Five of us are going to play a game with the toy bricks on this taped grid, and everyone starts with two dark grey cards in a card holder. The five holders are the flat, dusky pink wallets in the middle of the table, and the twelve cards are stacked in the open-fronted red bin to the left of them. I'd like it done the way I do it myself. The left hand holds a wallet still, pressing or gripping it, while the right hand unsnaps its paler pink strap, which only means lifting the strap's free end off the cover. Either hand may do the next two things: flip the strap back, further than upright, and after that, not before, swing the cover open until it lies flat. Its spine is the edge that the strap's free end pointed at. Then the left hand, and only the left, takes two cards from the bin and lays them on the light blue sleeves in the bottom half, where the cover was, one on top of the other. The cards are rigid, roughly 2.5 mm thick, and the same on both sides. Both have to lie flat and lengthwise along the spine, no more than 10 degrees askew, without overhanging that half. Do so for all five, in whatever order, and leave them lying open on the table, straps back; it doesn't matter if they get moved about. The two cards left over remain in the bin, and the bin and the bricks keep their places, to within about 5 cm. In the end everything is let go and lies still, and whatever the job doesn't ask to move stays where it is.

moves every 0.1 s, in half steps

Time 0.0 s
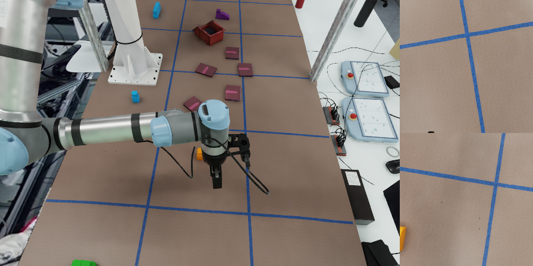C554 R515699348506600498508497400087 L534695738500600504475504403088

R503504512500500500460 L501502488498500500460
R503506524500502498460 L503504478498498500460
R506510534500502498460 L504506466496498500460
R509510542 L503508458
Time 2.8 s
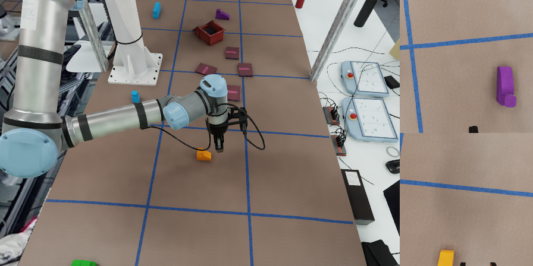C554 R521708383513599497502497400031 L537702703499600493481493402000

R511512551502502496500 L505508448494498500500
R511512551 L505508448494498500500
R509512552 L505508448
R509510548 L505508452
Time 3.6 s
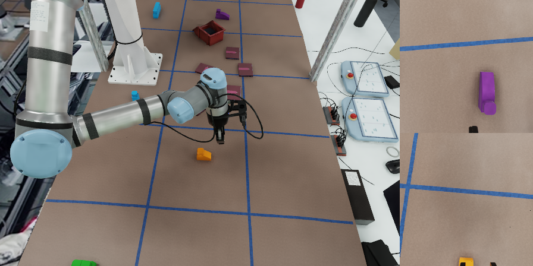C554 R523711393515599498500497400031 L538704693499600490483490402000

R509512552500502496500 L505508450494498500500
R509512552 L505508450
R509512552 L503508450496498500500
R509510550 L503508452496498500500
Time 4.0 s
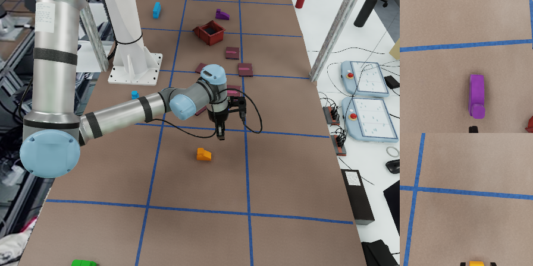C554 R524713399516599497499497400031 L539705686499599488483488402000

R509510550502502496500 L503508452
R509510548 L505508452496498500500
R509512548 L505508452494498500500
R509512550 L505510452
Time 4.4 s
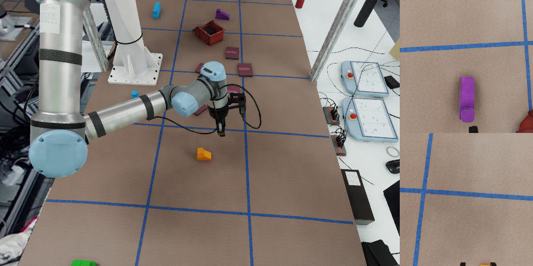C554 R525714404517598497498498400031 L539706681499599486484486402000

R509512550502502496500 L505510452494498500500
R509512550 L505510450
R509512550 L505510450496498500500
R509512548 L503508452496498500500
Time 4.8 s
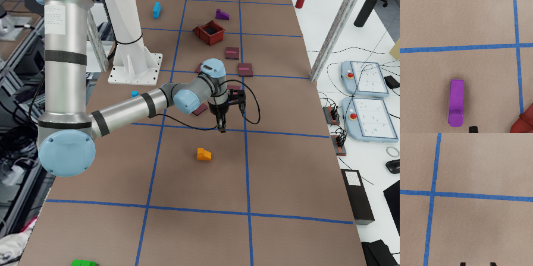C554 R526715410518598498498498400031 L540707675499599484485484402000

R509512548500502498500 L503508454
R509512548 L503508454496498500500
R509514548500502496500 L505510452496498500500
R509514548 L505510452494498500500
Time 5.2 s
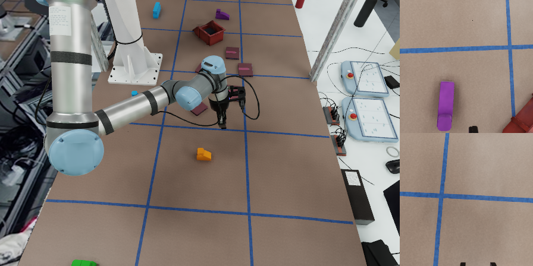C554 R527717416519598498497498400031 L541708669499598482486483403000

R509514548 L505510452
R509512550500502496500 L505510452494498500500
R509512550 L503510450
R509512548 L503508452496498500500
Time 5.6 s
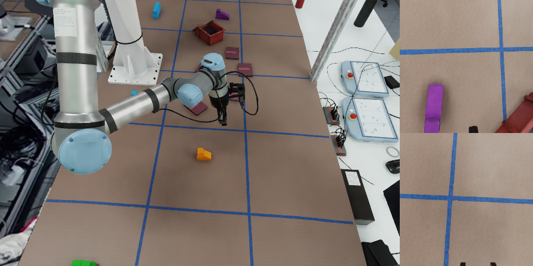C554 R528718421521598498496498400031 L541709664499598481487481403000

R509512548500504498500 L503508452496498502500
R509514548 L505508452496498500500
R509514548 L505510452496498500500
R509514548500502498500 L505510452496498500500
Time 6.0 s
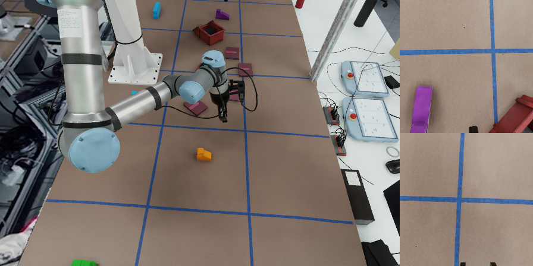C554 R529720427522598497495498400031 L542711658499598479488479403000

R507514548502502496500 L505510452496498500500
R507512550 L505510452496496500500
R507512550 L505510452
R509512548500502496500 L503508454496498500500
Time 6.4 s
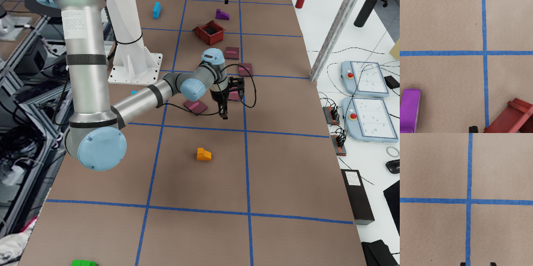C554 R530722433523597497494499400031 L542712652499597477489477403000

R509512548 L503508452496498500500
R509514548 L503508452494498500500
R509514548500502498500 L503510452
R509514548 L505510452
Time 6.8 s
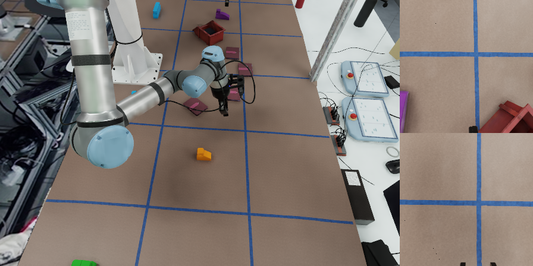C554 R531723438524597497493499400031 L543713647499597475490475404000

R509514550502502498500 L505510452496498500500
R507512550502502498500 L505510450496498500500
R507512550502504496500 L505510450494498500500
R507512548 L503508452
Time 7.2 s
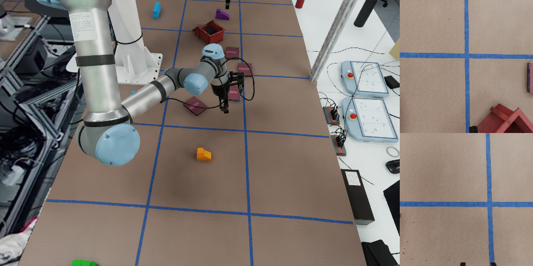C554 R532725444525597497492499400031 L543714641500596474491474404000

R507512546 L503508452
R509514548 L503508452496498500500
R509514548500502498500 L503510452496498500500
R509514548 L505510452496498500500
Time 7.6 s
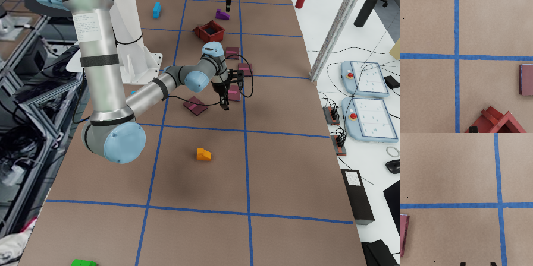C554 R533726450526597497491500400031 L544715635500596472491472404000

R509514550500502496500 L505510452496498500500
R507512550 L505510450496498500500
R507512550 L505508450494498500500
R507512546 L503508452
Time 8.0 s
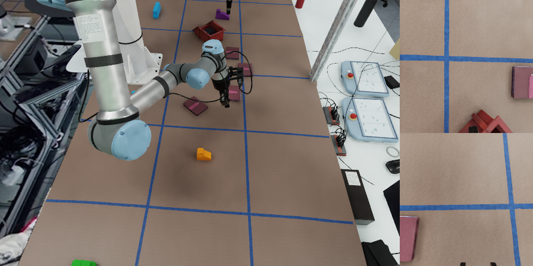C554 R534728455527596497491500400031 L544716630500595470492470405000

R507512546500502498500 L503508452496498500500
R509512548 L503508454496498500500
R509514548 L503510452496498502500
R509514550 L505510452496498502500
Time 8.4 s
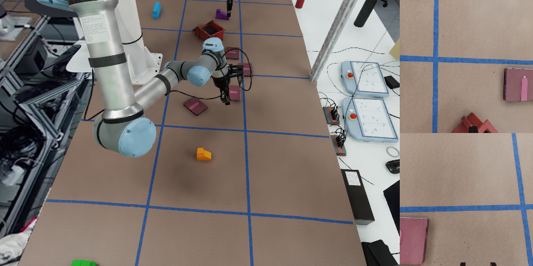C554 R535729461528596497490500401031 L545717624500595468493469405000

R507514550500502498500 L505510450496498500500
R507514550 L505510450494498500500
R507512550 L505508450
R507512546 L503508452496498500500
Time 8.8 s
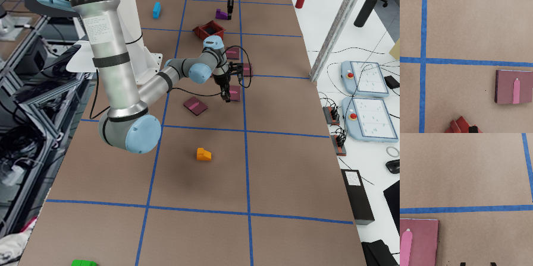C554 R536731466528596497489500401031 L546718618500594467494467406000

R507512546 L503508452496498500500
R507512548 L503508452496496500500
R507512548 L503508452
R509514550 L503510450496498500500
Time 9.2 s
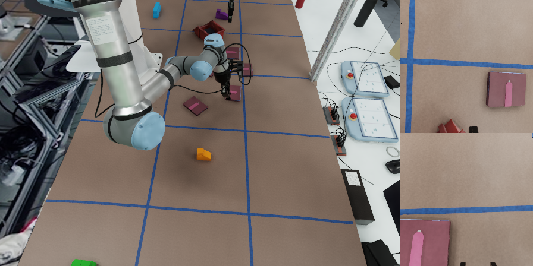C554 R537732472528596496489500401031 L546719613500594465495465406000

R509514550 L503510450494498500500
R509514550 L505510450
R507514550 L505510450494498500500
R507512546 L503508454
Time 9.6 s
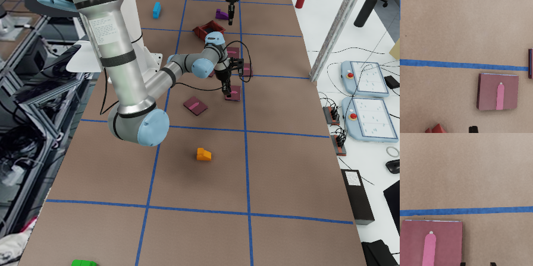C554 R538733477528596496489500401031 L547720608500593463496463407000

R507512546 L503508452
R507512546 L503508452496498500500
R507512548 L503508450
R507512550 L505508450494498500500
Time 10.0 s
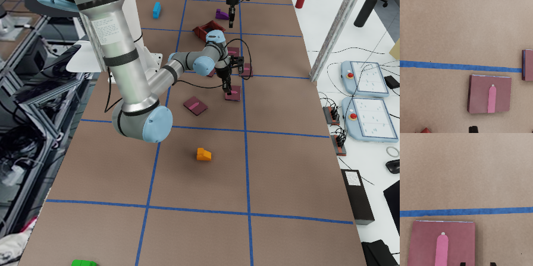C554 R539735483528596496489500401031 L547721602501592462497462408000

R507512550 L505508450
R507512550 L505508450494498500500
R507512550 L503508450
R507512546 L503508452496498500500
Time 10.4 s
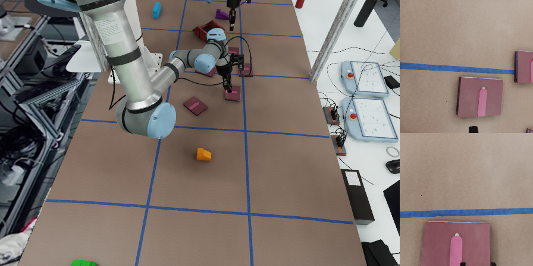C554 R540737488528596496489500401031 L548722596501592460498460408000

R506510538 L503508452496496500500
R504508530 L503508452
R503506524 L503508452496498500500
R501506520 L503510450496498500500
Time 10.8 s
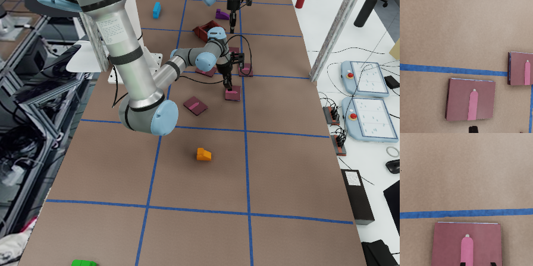C554 R541738492528596496489500401031 L548723590501591459499459409000

R501504518 L503510450494498500500
R501504518 L503510448
R501504518 L503508448
R503504516 L503508452496498500500
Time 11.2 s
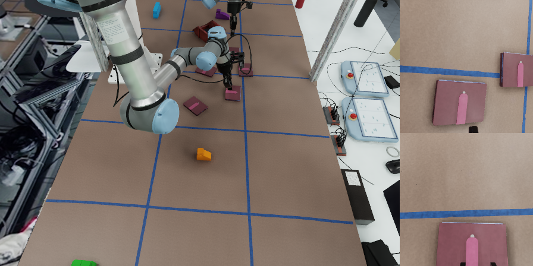C554 R541738493528596496489500401031 L549724585502590457500457410000

R501502512 L503508452496498502500
R501502510 L503508452496498502500
R500500506 L503508452494498500500
R500500504 L503508450
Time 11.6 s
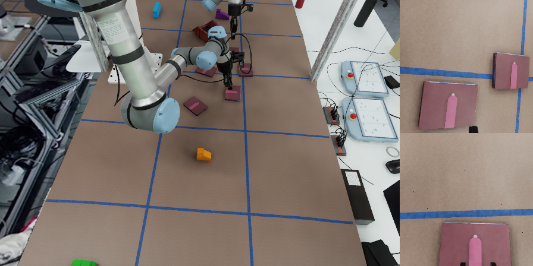C554 R542738495528596496489499401031 L549725579502589455501455411000

L503508450494498500500
L505508450
L505508448496498500500
L503508452
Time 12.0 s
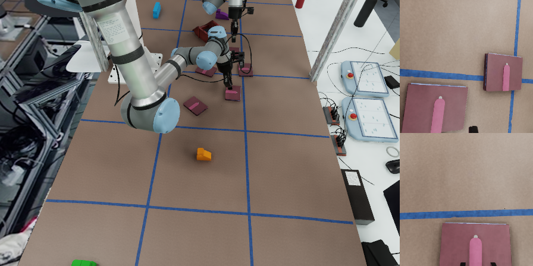C554 R542738495528596496489500401031 L550726573502589454501453411000

L503508452496498500500
L503508452
L503508452494498500500
L503508450494498500500
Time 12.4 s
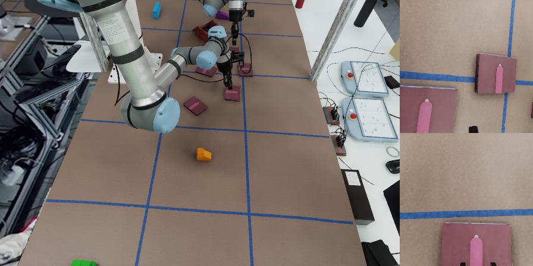C554 R542738495528596496489500401031 L551727568502588452502452412000

L503510450494496500500
L503510448
L503510448
L503508452496498500500
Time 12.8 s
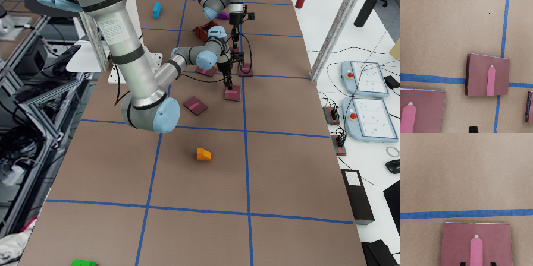C554 R541738495528596496489500401031 L551728562503587450503450413000

L503508452
L503508452496498500500
L503508452
L503508450496498500500
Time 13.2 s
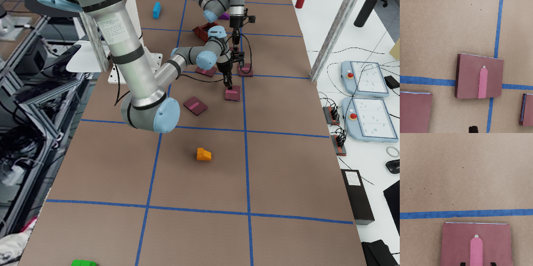C554 R541738495528596496489500401031 L552729557503586449504449414000

L503508450
L503508448496498500500
L503510448
L503508454
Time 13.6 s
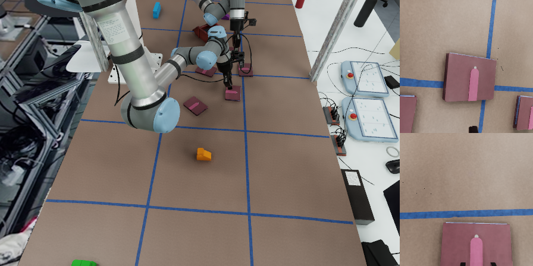C554 R541738495528596496489500401031 L552730551504585448505448415000

L501508454
L501508454
L503508452
L503510450
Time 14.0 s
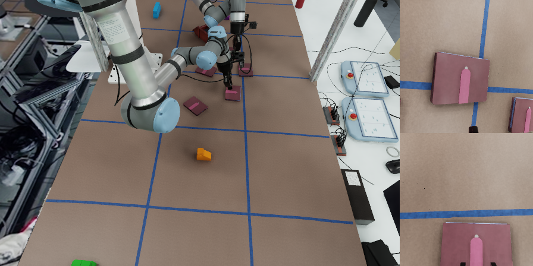C554 R541738495528596496489500401031 L553732546504585448505448415000

L503510448
L503510448
L503510448
L501508454
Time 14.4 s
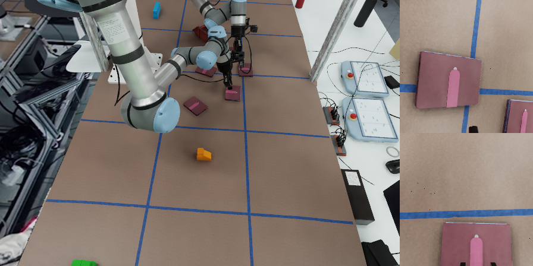C554 R541738495528596496489500401031 L553733540504585448505448415000

L501508454
L501508454
L503508452
L503510450
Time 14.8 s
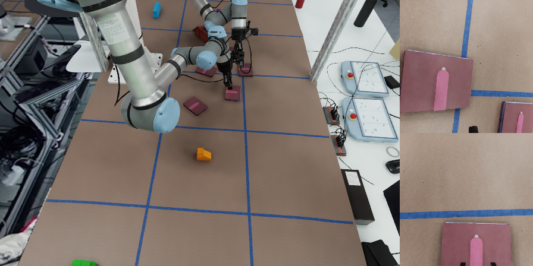C554 R541738495528596496489500401031 L554734535504585448505448415000

L503510448
L503510448
L503510448
L501508454
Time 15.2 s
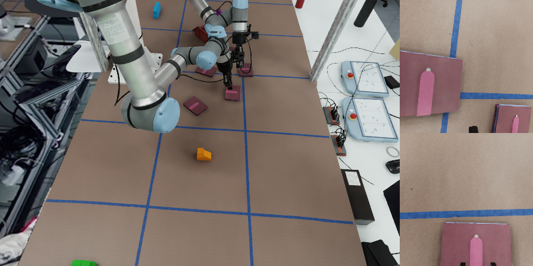C554 R541738495528596496489500401031 L554735529504585448505448415000

L501508454
L501508454
L503510452
L503510450
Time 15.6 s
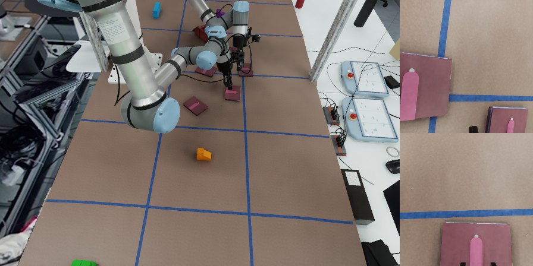C554 R541738495528596496489500401031 L555736524504585448505448415000

L503510448
L503510448
L501510450
L501508454
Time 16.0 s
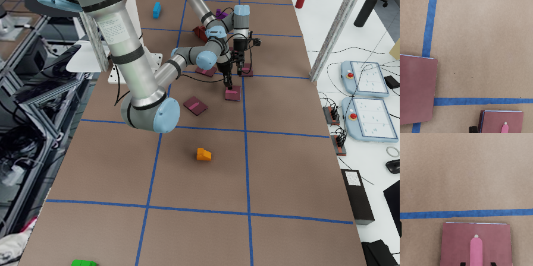C554 R541738495528596496489500401031 L555738518504585448505448415000

L501508458
L502508460
L500508462
L500508466
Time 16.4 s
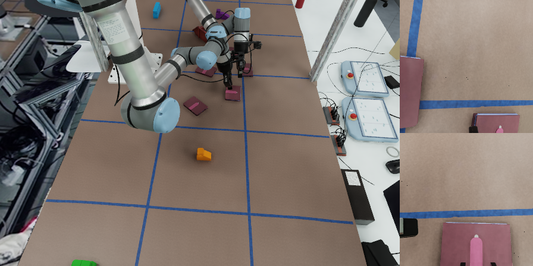C554 R541738495528596496489500401031 L556739513504585448505448415000

L500506468
L500506470
L500504472
L500504474
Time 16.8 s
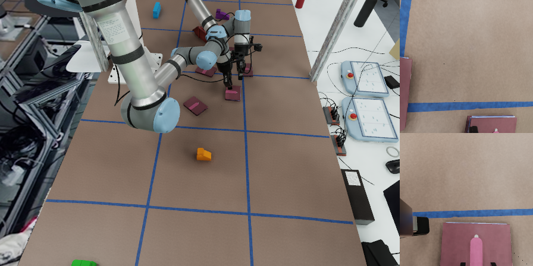C554 R541738495528596496489500401031 L556740510504585448505448415000

L499504478
L499504480
L499502480
L499502482
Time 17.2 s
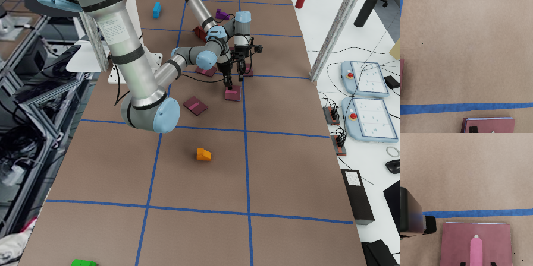C554 R541738495528596496489500401031 L556740508504585448505448415000

L499502484
L499502484
L497502486
L497500486
